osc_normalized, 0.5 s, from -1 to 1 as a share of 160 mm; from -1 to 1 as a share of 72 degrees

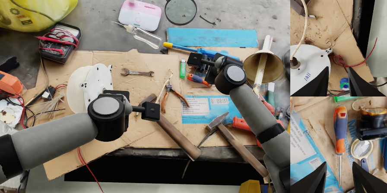R 583 -234 93, 23 -3 -97, 89 -39 23, 37. L 399 99 191, 7 -2 -100, -99 9 -7, 28. Camera 165 77 844, 42 -8 -90, -6 -100 6

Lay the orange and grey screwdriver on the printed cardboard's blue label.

[0.059, -0.016, -0.161, 0.002, -0.001, -0.008, 0.15, -0.206, 0.226, 0.002, 0.008, 0.052, 0.008, 0.37]
